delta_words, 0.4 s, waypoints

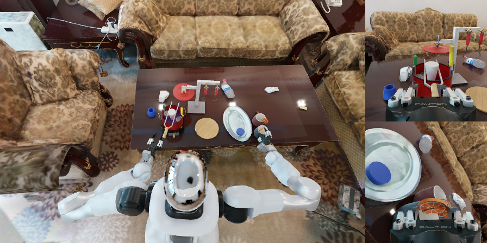R 605 1279 633, 9 42 90, 50 -80 32, 57. L -146 1146 533, 23 31 92, 97 0 -24, 39. Camera 1405, 1 87 48, 100 -1 0

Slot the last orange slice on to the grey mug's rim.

R left 2 down 15 near 2 tipaway 0 close 41 L right 0 tipaway 0 open 1
